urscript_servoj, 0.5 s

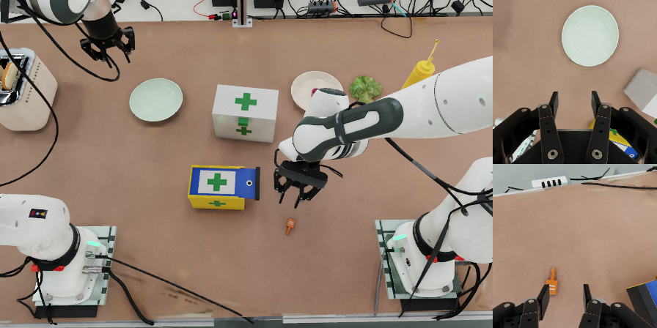R joints 59 -3 2 -151 49 135 -141, 106 -124 121, -49 25 -84, 33 94 9, 44. L joints -2 -11 -16 -123 -3 113 -37, 468 355 329, 0 0 -100, 33 -94 0, 49. Camera -231 7 1070, 44 -1 -90, -3 -100 0
servoj([1.0224, -0.0475, 0.0384, -2.6280, 0.8495, 2.3562, -2.4604]) # right
rq_move(128) # right
servoj([-0.0402, -0.1911, -0.2801, -2.1466, -0.0571, 1.9681, -0.6403]) # left
rq_move(112) # left

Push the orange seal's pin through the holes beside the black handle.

servoj([0.9607, 0.1375, -0.0082, -2.5959, 1.0017, 2.1994, -2.6551]) # right
rq_move(129) # right
